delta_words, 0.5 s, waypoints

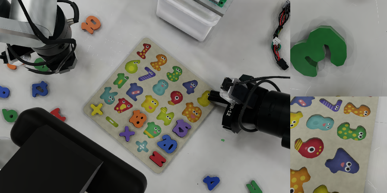R 158 807 144, -75 57 34, 42 0 91, 0. L -187 811 251, 0 100 0, -30 0 95, 39. Camera 826, 0 98 18, 100 0 0

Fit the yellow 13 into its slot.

R right 2 down 2 near 1 tipaway 0 L right 35 up 67 near 22 tipaway 2 cw 3 tipright 8 close 11
